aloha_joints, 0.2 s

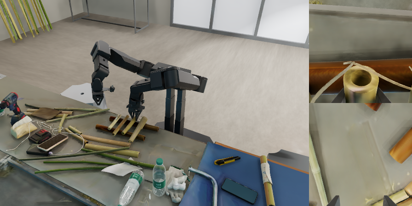R joints -130 38 122 -90 9 85 -35, 554 -287 159, 4 -5 -100, 71 71 -1, 38. L joints 120 4 -114 95 33 -63 -12, 473 -68 57, 17 -2 -98, -10 99 -4, 24. Torso joints 160. Base. Camera 1524 687 1059, -71 -41 -56, -50 87 0
[2.095, 0.069, -1.983, 1.651, 0.584, -1.097, -0.210, 0.24, -2.272, 0.671, 2.131, -1.577, 0.153, 1.491, -0.614, 0.38, 0.160, 0.000, 0.000, 0.000]

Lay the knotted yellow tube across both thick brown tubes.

[2.087, 0.069, -1.985, 1.651, 0.584, -1.105, -0.232, 0.37, -2.272, 0.671, 2.131, -1.577, 0.153, 1.491, -0.614, 0.39, 0.160, 0.000, 0.000, 0.000]
